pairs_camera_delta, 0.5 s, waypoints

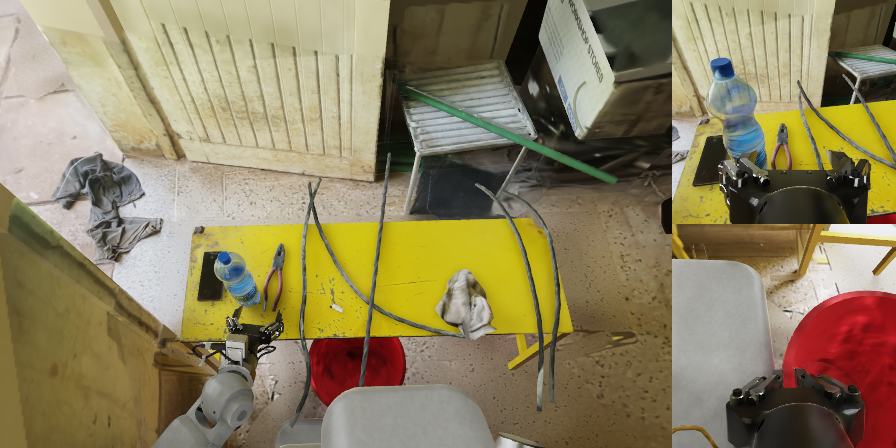R 29 590 1531, -48 23 84, 9 -95 31, 13. L -182 205 1192, 9 -44 89, 99 9 -5, 88. Camera 1912, -2 -47 -88

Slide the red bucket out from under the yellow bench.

R: position x=-4 y=+0 z=+0 rotation rx=+0.0 ry=-0.4 rz=-0.4 grip=+24 | L: position x=+8 y=-2 z=+8 rotation rx=-1.1 ry=+0.6 rz=-0.3 grip=-10
